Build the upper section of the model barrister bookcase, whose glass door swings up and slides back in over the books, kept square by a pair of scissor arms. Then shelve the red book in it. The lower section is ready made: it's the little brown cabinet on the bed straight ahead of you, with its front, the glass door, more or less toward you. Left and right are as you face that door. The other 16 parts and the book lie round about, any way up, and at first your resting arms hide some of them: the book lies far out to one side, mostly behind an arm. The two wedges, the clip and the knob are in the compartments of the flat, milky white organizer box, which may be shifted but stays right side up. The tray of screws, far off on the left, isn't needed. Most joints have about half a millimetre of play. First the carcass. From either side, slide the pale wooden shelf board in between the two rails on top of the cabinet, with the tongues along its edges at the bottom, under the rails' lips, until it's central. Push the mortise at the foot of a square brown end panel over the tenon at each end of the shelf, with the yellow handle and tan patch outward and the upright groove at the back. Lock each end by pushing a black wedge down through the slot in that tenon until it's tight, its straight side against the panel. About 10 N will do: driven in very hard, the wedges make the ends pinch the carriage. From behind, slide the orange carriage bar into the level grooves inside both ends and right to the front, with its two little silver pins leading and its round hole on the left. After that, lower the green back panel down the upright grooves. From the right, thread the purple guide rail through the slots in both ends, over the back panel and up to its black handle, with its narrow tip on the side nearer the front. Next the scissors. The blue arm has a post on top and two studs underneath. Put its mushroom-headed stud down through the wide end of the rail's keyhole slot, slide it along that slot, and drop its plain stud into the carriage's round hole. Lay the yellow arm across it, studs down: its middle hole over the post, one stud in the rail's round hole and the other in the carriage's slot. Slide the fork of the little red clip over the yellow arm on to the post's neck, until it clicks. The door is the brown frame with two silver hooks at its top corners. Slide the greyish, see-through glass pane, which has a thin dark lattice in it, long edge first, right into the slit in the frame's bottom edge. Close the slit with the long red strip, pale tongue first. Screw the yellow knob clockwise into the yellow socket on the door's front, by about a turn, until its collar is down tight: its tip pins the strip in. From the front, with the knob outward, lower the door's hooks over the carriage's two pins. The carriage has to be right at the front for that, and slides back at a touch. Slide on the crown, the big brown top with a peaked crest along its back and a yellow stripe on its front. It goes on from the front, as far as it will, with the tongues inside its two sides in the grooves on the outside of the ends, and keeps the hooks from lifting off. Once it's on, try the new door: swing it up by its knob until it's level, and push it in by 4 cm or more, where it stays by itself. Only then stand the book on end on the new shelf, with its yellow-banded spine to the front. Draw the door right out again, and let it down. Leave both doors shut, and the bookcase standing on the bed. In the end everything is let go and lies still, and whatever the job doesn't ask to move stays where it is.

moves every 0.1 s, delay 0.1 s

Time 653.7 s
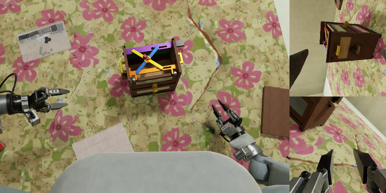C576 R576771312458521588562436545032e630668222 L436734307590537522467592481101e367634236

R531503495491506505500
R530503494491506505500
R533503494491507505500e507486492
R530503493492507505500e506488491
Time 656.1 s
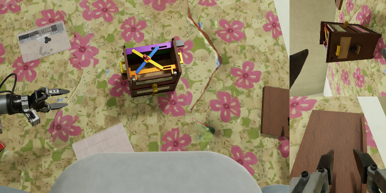C576 R658783299508565576600492497032e639650215 L436734307590537522467592481101e367634236

R513507501499506502500e495511493
R514507499498506502500
R511506499498504502500
R508504502500503501500
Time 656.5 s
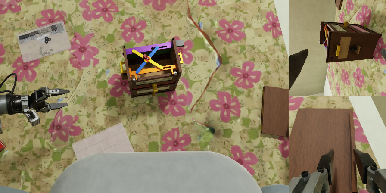C576 R663786299512567574599494489032e637653213 L436734307590537522467592481101e367634236

R507503502500503501500
R506503501499503501500
R506502502499502501500
R506503502500502501500
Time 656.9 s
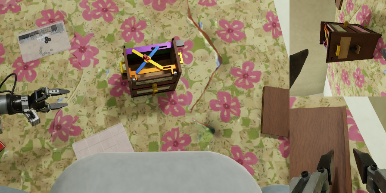C576 R666787299515568572599495485032e637654213 L436734307590537522467592481101e367634236

R505503501500502501500
R502502501
hold
R499499502
